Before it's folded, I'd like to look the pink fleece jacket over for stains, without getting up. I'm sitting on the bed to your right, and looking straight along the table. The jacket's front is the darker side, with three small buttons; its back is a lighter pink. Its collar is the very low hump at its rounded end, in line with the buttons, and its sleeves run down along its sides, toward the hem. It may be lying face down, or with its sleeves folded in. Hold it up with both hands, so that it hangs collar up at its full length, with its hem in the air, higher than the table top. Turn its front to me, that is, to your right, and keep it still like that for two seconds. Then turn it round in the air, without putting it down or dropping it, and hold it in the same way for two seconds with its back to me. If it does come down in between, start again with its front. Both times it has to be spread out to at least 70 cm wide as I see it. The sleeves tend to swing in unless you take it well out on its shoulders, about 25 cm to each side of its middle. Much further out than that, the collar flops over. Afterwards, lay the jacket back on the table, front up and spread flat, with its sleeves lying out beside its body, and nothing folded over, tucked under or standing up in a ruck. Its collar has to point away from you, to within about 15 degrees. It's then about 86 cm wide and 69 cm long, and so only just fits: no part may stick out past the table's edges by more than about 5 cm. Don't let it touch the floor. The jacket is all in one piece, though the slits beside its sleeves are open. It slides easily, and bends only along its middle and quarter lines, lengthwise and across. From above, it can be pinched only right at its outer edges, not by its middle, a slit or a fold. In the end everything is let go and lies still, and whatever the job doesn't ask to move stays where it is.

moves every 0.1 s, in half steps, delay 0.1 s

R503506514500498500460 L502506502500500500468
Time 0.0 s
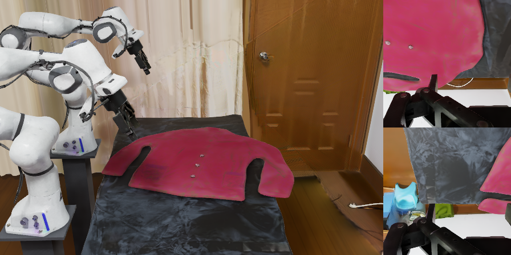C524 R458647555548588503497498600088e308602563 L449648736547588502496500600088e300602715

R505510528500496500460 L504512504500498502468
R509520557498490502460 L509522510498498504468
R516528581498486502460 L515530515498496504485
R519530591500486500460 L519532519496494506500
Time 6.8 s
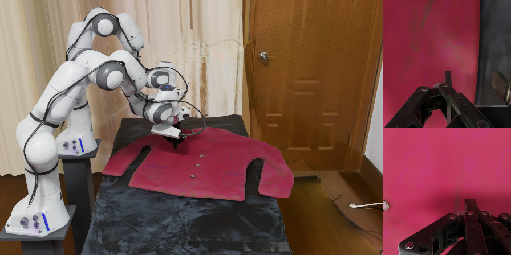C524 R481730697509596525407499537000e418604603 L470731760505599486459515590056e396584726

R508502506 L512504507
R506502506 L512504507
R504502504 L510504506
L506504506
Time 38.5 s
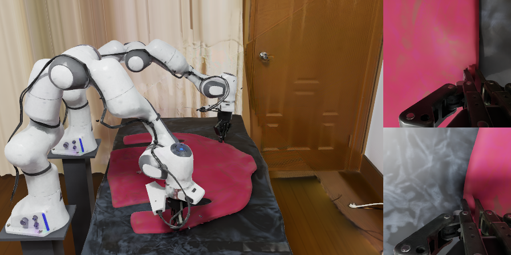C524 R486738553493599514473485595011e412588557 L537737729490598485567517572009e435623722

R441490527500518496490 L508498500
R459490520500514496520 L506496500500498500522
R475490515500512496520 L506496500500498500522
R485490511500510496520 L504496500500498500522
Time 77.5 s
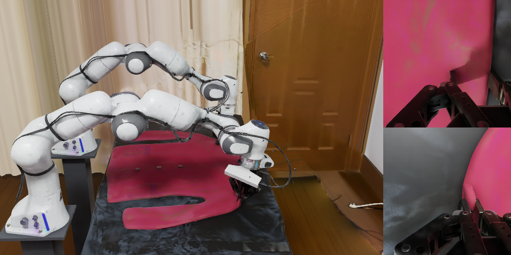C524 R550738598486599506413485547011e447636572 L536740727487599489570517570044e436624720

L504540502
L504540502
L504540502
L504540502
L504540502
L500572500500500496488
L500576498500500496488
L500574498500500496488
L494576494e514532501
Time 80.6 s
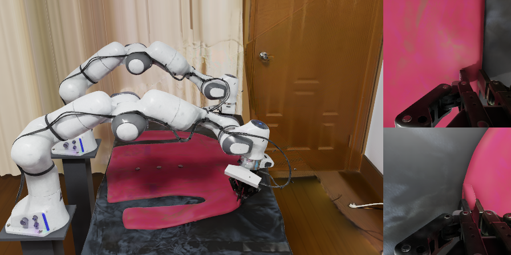C524 R550738598486599506413485547011e447636572 L538738729489599490570515570019e436625720

L481584485
L481580485
L481580485
L481580485
L481580485
L481580485
L481582485498500500495
L481582485498500500495
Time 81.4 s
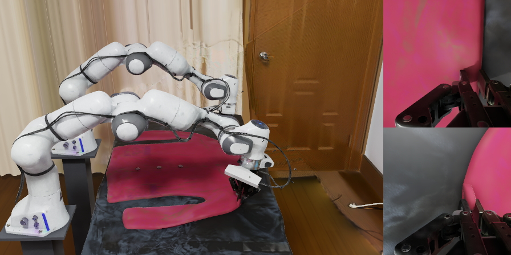C524 R550738598486599506413485547011e447636572 L538739729489599490570515570018e436625720

L481582485498500500495
L477582483e510526500
L477582481
L477578481
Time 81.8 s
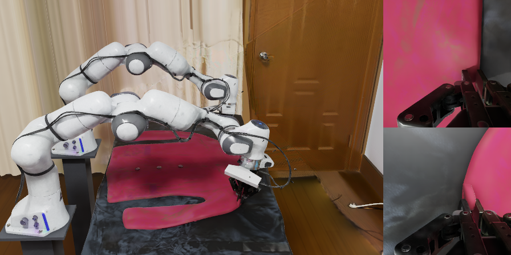C524 R550738598486599506413485547011e447636572 L539739729490599490570514570013e436625720

L477578481
L477578481
L477578481
L477578481
L477580481496500502487
L477580481496500502487
L477580481496500502488
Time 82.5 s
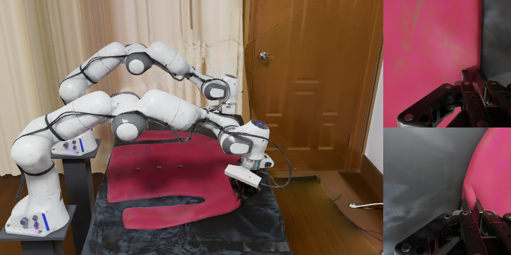C524 R550738598486599506413485547011e447636572 L539739729490599490570514570011e436625720

L473580479496500502492e510524500
L475578481496500502492
L475576481496500502492
L475576481
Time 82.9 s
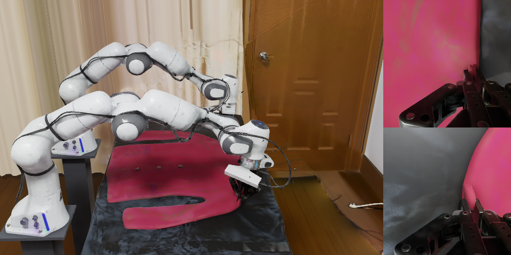C524 R550738598486599506413485547011e447636572 L539739730490599491570514570009e436625720

L475576481
L475576481
L475576481
L475576481
L475576481
L475576481
L475576481
L500500500500500500492
hold
L500500500
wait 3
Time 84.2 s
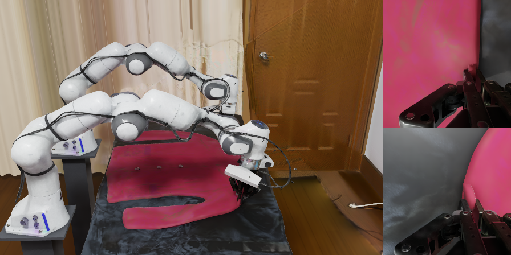C524 R550738598486599506413485547011e447636572 L539738730490599491570514570009e436625720

hold
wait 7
R500490498504498498490 L498494500496500496492
R498480498506498498490 L496484498494500494492
R492450494516496497490 L490458496485500485492
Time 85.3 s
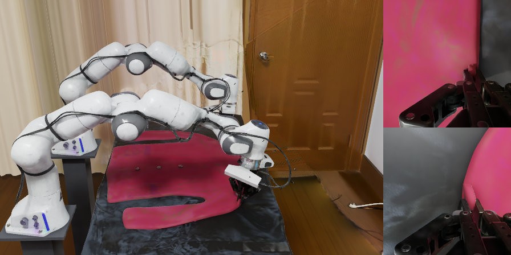C524 R550738598486599506413485547011e447635572 L539738730490599490570514570009e436624721

R488418491524494495490 L484430493477502479492
R481376487534490494490 L474392491467506470492
R473340485541486490490 L465362488460510466492
R475360487530488492490 L462380490467508472492
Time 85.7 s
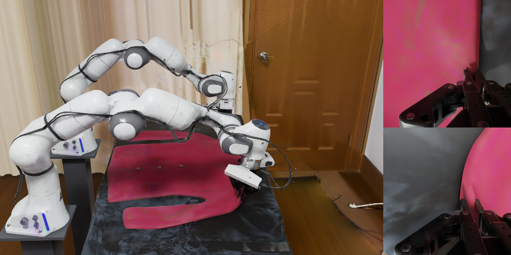C524 R550732597487598516413481545010e446631568 L540733729498598483572513568009e432618724

R469352486529486485490 L455372488469510470492
R467348488527482481490 L451368488470512468492
R465334486525482471490 L449356487468514464492
R463320486522482463491 L445342487470516462492
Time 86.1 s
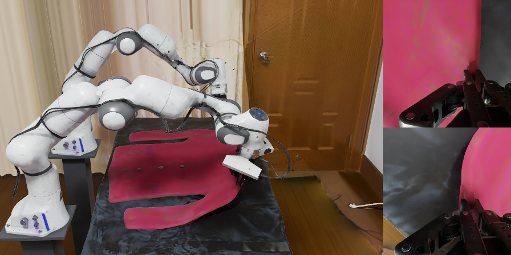C524 R548717596489595528410479538010e441619561 L538718729509595470576513564009e424606728

R464358490514488469491 L453376488479512471492
R460362490508490462491 L450380490483510471492
R462366492504492456491 L448380489486510469492
R466356492505492446491 L446370489486508467492
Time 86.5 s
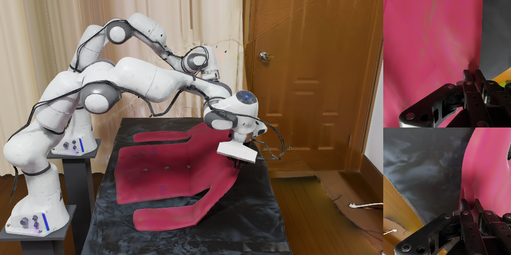C524 R545697595500593535406488531010e430604557 L533700728519589459581509558009e413595731

R462344490503492442491 L440360489488508465492
R462338490503492442491 L431352487490506465492
R465336488501492442491 L423350484492504464492
R471336487503490442491 L415348484494502466492
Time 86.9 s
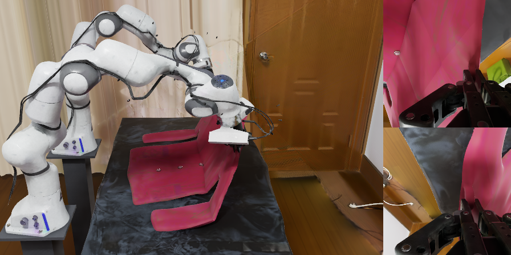C524 R544678596525589539405515528010e414589559 L528682728531583454584499554009e399586729

R479338489503490440491 L409348481494498466492
R487338489503488442491 L403348479496496468492
R492336492503488442491 L399348477496492468492
R492374492500492458491 L421386480497494476492
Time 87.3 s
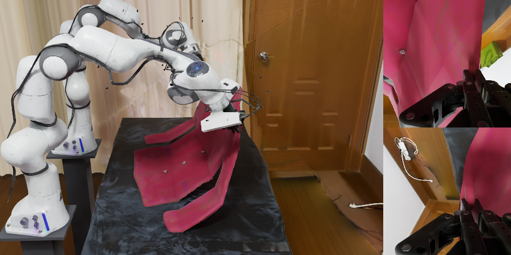C524 R543658596545578544411538524009e400581563 L518662727542578454582488555009e381578723

R500372496502490460491 L419386480497490476492
R508366502502488460491 L417382480497486476492
R523350511506484456491 L409370481497480476492
R535336520508482454491 L397356479499474476492
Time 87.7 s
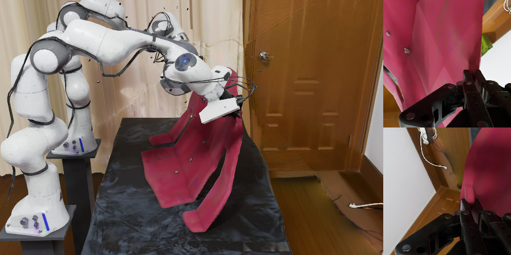C524 R543644597555569548417552521009e393579565 L509647725550575457579481558009e364575716

R529364515506486462491 L415386482497478480492
R535364526508484462491 L407388479499474480492
R540362536510480462491 L401388481501470480491
R551352555512476459491 L391380481503462480491
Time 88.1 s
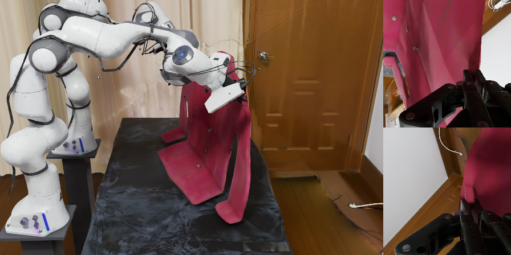C524 R548629600561558553424563519009e393579566 L498632723560571463571475566009e346577708

R565346567516472459491 L377372478505458480492
R555378555514478467491 L399402483505468484492
R563382567518476467491 L393408479505466486492
R568380580520474467491 L389412476505462488492
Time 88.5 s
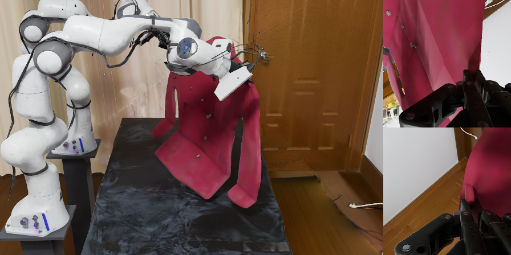C524 R554615607563547561432572515009e396580565 L486616719569568476556470577009e328585697

R571370604524470465491 L379406468504456492492
R558388583519476471491 L399426471502466492492
R557386593523474471491 L392428465502464492492
R548396590521476473491 L398442467502466494492
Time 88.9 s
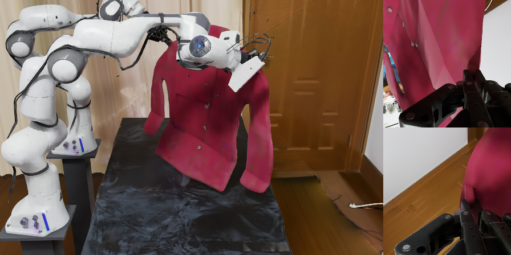C524 R561606619560537571438577513009e406584563 L473605715574566491540467585009e316597685

R543396598521476473491 L400446467500466496492
R539400600521478475491 L400448463500466498492
R530412576519482479491 L423460472500476498492
R524416575519484481491 L427462472500476498492
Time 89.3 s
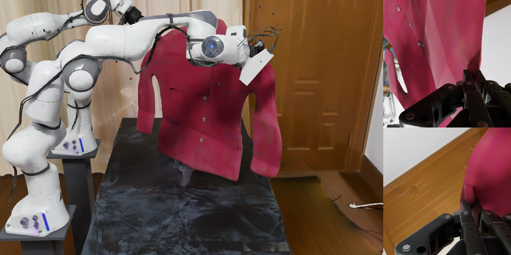C524 R566599632555528579442581512009e415589563 L462599710575566503525468591009e310608676

R518418579517484481491 L431466475498476498492
R516414589519484481491 L425464470498474500492
R512420573515486483491 L437468477500480500492
R510424575515486483491 L435468475500478500492
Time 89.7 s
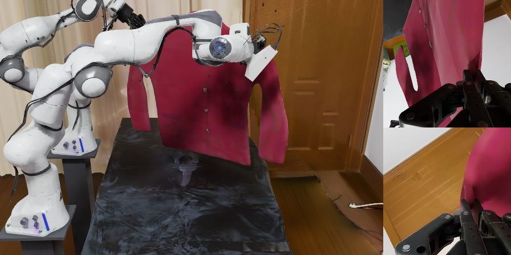C524 R568595643551520584444582514009e421594565 L454595705573567510514470594009e308616670

R508428577513486481491 L435468475500476498492
R504428588515486481491 L431468471498474500492
R502432572513488483491 L443472477500480498492
R498432576515488483491 L445474475500480498492
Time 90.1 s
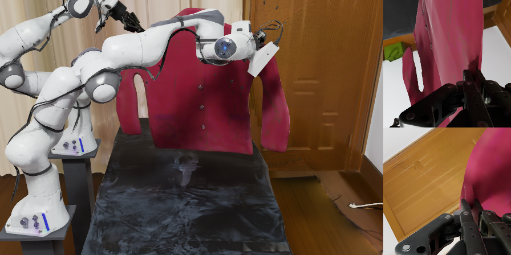C524 R568592654546515587446583514009e426599569 L447592701571568517504472596009e308621667

R496432572515488483491 L451476478500480498492
R496432572513490483491 L453478478500482498492
R495436562511490483491 L457478482500484498492e497528486
R495438554511492483491 L461482484500486498492e495524490
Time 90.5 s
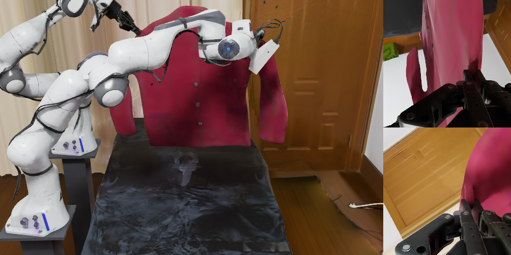C524 R568590664542510590446583516009e430603573 L442590698569569523495473596009e308624664

R494440544511494485491 L465484486500490496492
R494442538511494485491 L469486484500492498492
R492442532509496484491 L471488487500494498491
R493444530507496484491 L471488489502494498491
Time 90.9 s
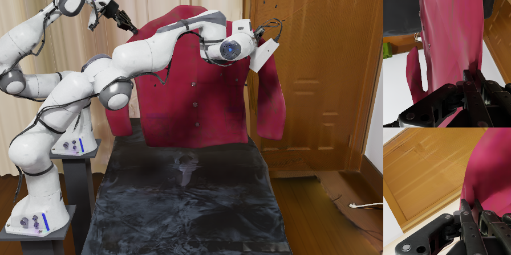C524 R568590670540507591447583517009e432607576 L440589696567569526489474596009e308625663

R493444526507496484491 L470488491502494498491e490516501
R493446526507496484491 L472488493502494496491e488516503
R493446526507496484491 L470490491
R493448524507496484491 L471492489
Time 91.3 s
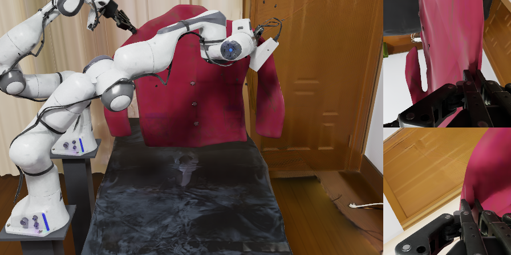C524 R567589673539506592447583517009e433608577 L439589695566569529486474596009e308625663

R493448518507498484491 L472492491
R493450514505498486491 L474492493
R494450508505498486491 L474492493
R494450506505498486491 L476490495
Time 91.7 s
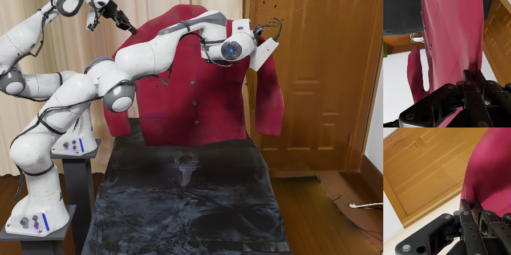C524 R567589675538505592447583518009e434610578 L438589694566569529485474595009e308626664

R494450506505498486491 L476492495
R494450506503498486491 L480492499
R494456506503498488491 L488496501
R498470502502500492491 L496500504
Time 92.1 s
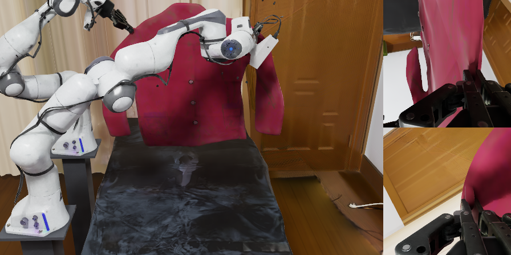C524 R566585676537503593450585518009e434610579 L436588693567568529485474595009e307628664

R502488498 L500504504
R504500496 L502506504
R504504496 L504506504
R504504496 L504506504
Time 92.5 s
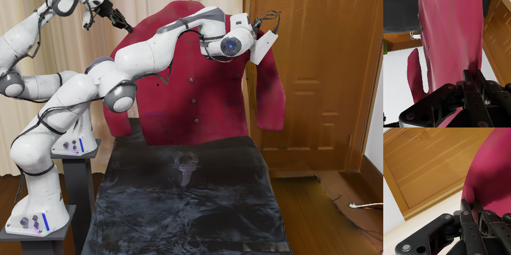C524 R566582676537501593452586518009e434610580 L435587693568568529485474595009e306628664

R504502496 L504506504
R502500496 L504504502
R502498496
R502498496
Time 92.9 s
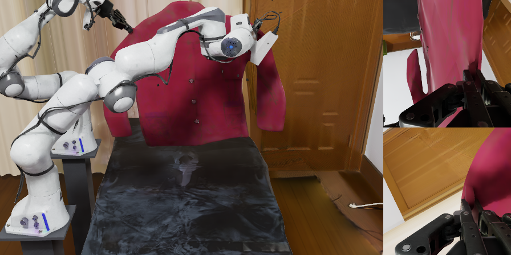C524 R566583676537501593452586518009e434610580 L435588694567568529485474595009e306628664

R502498496
R502498496
R502500496
hold
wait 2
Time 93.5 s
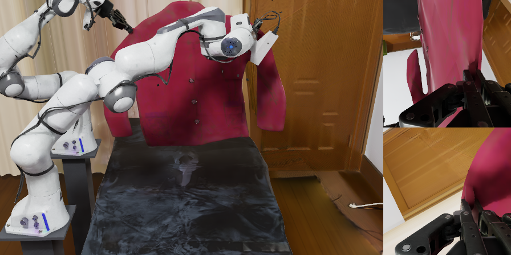C524 R566582676537501593453586518009e434610580 L435588694567568529485474595009e306628664

hold
hold
hold
hold
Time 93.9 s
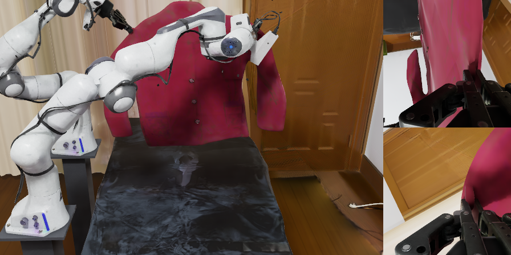C524 R566582676537501593453586518009e434610580 L435588694567568529485474595009e306628664

hold
hold
hold
hold
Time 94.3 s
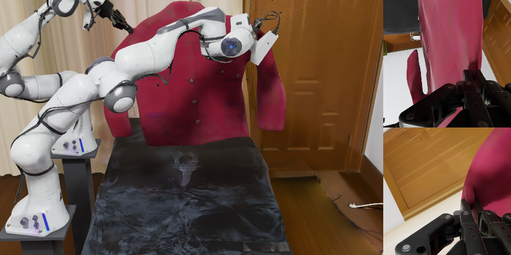C524 R566582676537501593453586518009e434610580 L435588694567568529485474595009e307628664

hold
hold
hold
hold
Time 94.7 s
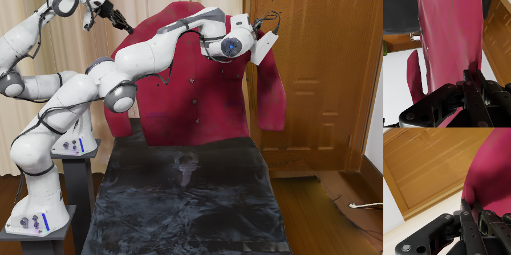C524 R566583676537501593453586518009e434610580 L435588694567568529485474595009e307628664

hold
hold
hold
hold
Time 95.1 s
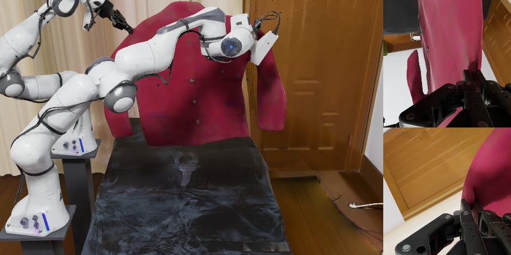C524 R566583676537501593453586518009e434610580 L435588694567568529485474595009e307628664

hold
hold
hold
hold
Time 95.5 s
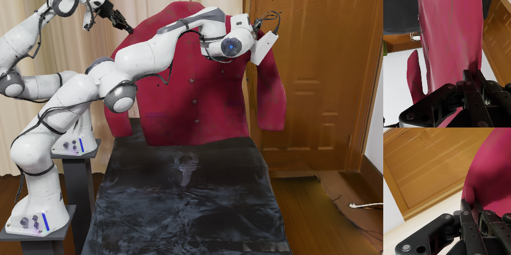C524 R566583676537501593453586518009e434610580 L435588694567568529485474595009e307628664

hold
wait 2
R504500490498504502491 L512496509500504502491
R509500480496506502491 L519496519502506502491
R518498459490512505491 L538496540502516500491
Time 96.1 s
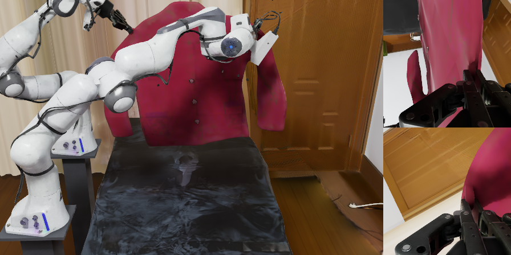C524 R566583676537501593453586518009e434610580 L435588694567568529485474595009e307628664

R525498437486518507491 L557494561504522500491
R523496437484518509491 L557496561502524498491
R520494427483522513491 L565496561500526498491e498432548
R518496421481522515491 L569496558500530498491e499426558
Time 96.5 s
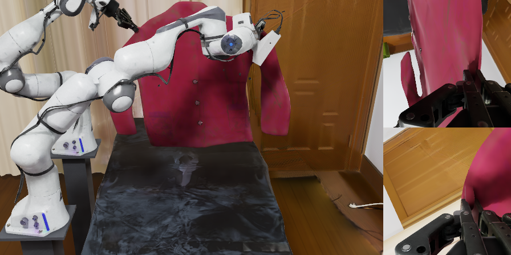C524 R570583670542506591453587516009e434610579 L441588702569568527492470595009e307623666

R518498415481524517491 L575496556500534498491
R512502428483522515491 L562498543500528498491
R506504422483522515491 L568498543500528498491
R502510416481522519491 L574496546502530498492
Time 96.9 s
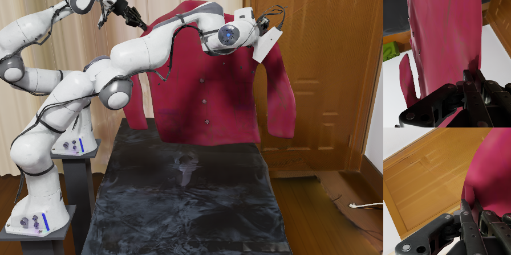C524 R572581662548512587451586515009e433608578 L449588710572567520503469595009e308615671

R501512406479526521491 L581494552502532496492
R498512416481522519491 L570494542500526496492
R491514409483522519491 L578494540498526494492
R487516403483522521491 L582492538498528492492
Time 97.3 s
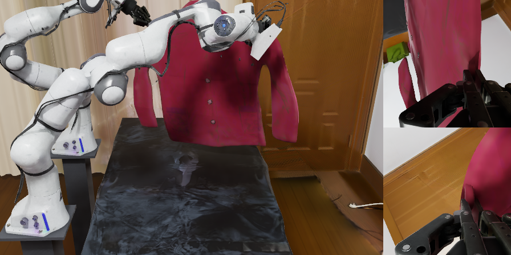C524 R574580653555521581447584514009e430604576 L459589718573567512516465592009e311605679

R481518393481524523491 L592488541500532492492
R481518405483522521491 L579486532498526492492
R471518400483522521491 L584484534498528492492
R465520394485526523491 L592480535499528490492
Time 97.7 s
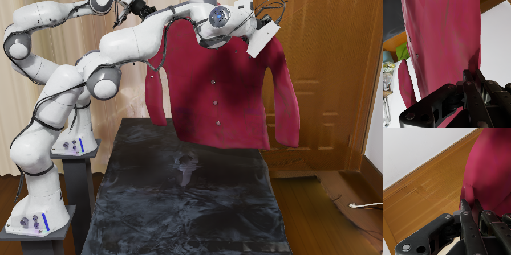C524 R573580644559530575443581513009e426599574 L468590724575566504528463589009e315597687

R460520386483528525491 L600478537499532488492
R461520400485524523491 L589478530499526490492e558438577
R451520395485522523491 L597478527497526490492e566440581
R445522391485522525491 L603476523499528488492
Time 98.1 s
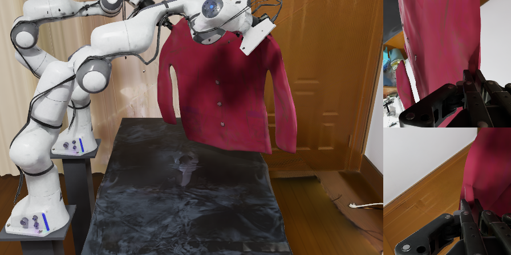C524 R570579635562538569438577514009e420593571 L478591729576565496538460583009e321589697

R438524383485522529491 L613476522499530486492
R445524399485518525491 L599476517499524488492
R439524399487516525491 L608476509497524486492
R435524397487516525491 L612474502499526486492
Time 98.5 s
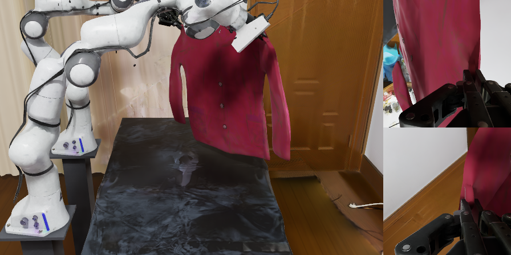C524 R565579624563547563432572515009e414589569 L489591732576563487548458577009e329582706

R429524392487516529491 L622472496499528484492
R437524407489514525491 L606474495497522486492
R430522408489516523491 L613472490497522484492
R426524410491516524491 L617472484497524482492
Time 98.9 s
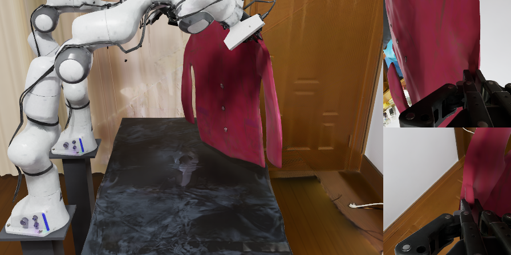C524 R559579613560555558426566515009e409586567 L500591733576561478557455569009e339578713

R417526406491518528491 L623472478497526482492
R424526420491514524491 L609474479495520484492
R416526422491518522491 L612474472495520484492
R410526421493522522491 L614472466495522482492
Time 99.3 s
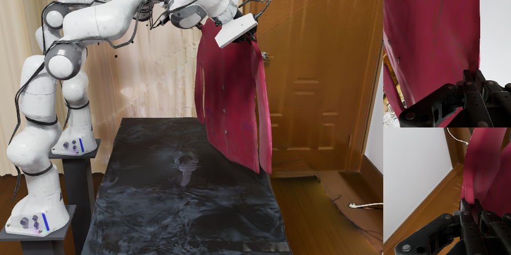C524 R553579604559561554422560518009e403583565 L512591731575559470562451561009e350576718

R400528419493524524491 L620472458495524480492
R407528429493520522491 L602474463493520484492
R399530431495524520492 L604476455493520484492
R393532433495530518492 L603474447493520484492
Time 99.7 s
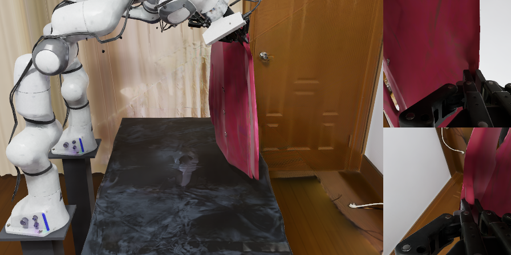C524 R545578596559565548420555523009e395580565 L524591727575555462566447554009e362575720

R383534430495534518492 L607474441493524482492
R397532439495530514492 L593474449491518484492
R391532440495532512492 L593476441491518484492
R389534438495534512492 L591474434491516482492
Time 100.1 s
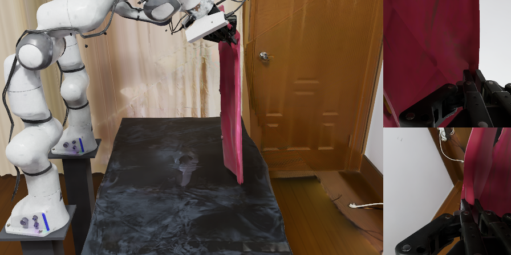C524 R535578590560568542420550533009e384577566 L534591721574551455568444547009e372576721

R385536432497538512492 L594474425489518479492
R399536441496532510492 L581476434489514483492
R395536443496532508492 L580478428489514483492
R391538444496534508492 L580478422489512481492
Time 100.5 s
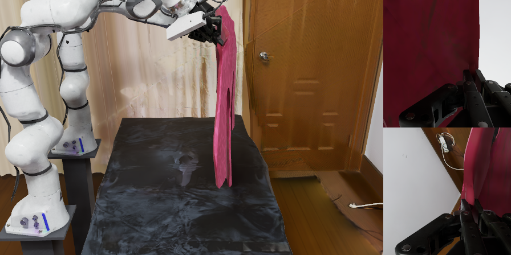C524 R523577585562571534423547543009e371575568 L543591714573546449568440542009e381578721

R385538442498538508492 L583476412487514479492
R398536449496532508492 L574476426487510481492
R394536453496532508492 L576478424487508481492
R392538457496534508492 L578476422487508479492
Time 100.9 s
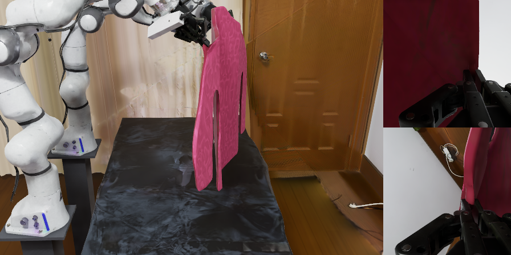C524 R514577580564572527428545553009e361576570 L549591705571542443568437538009e387579720

R386540458498538508492 L581476412485508477492
R400540463496534508492 L572478427485506481492
R393540469496534510492 L572482423485506481492
R389542474498536510492 L572482422485508481492
